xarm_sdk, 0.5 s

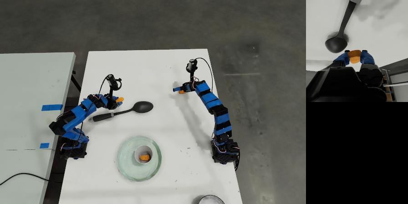R 310 -177 58, 43 19 -88, 26 -96 -9, 68. L 199 156 104, 44 -40 -80, 74 67 7, 24. Camera -198 -32 844, 47 2 -88, 4 -100 -1
right.set_servo_cartesian([310.5, -176.8, 57.7, -174.3, -27.8, 12.2])
right.set_gripper_position(504)
left.set_servo_cartesian([199.1, 156.3, 104.5, 175.0, 36.4, 129.4])
left.set_gripper_position(181)

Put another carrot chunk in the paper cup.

right.set_servo_cartesian([319.8, -190.0, 51.4, -174.3, -27.6, 9.3])
right.set_gripper_position(510)
left.set_servo_cartesian([131.1, 124.4, 121.7, 176.9, 32.9, 116.9])
left.set_gripper_position(0)
